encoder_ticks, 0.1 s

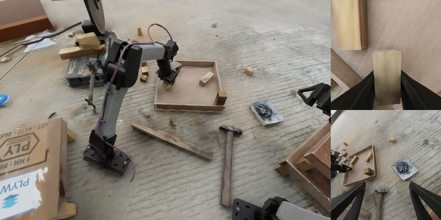R joints -17 73 70 -41 -33 1, 358 -323 302, 74 34 -59, 12 -92 -38, 79. L joints -10 131 103 -47 4 8, 489 212 55, 24 -12 -97, -32 -95 3, 37. Camera -118 7 701, 53 20 -82, 36 -93 1
1858,2884,2848,1581,1677,2054,79,1938,3538,3219,1510,2097,2138,37

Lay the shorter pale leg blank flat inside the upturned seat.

1858,2884,2848,1581,1677,2054,78,1937,3552,3215,1546,2098,2143,0
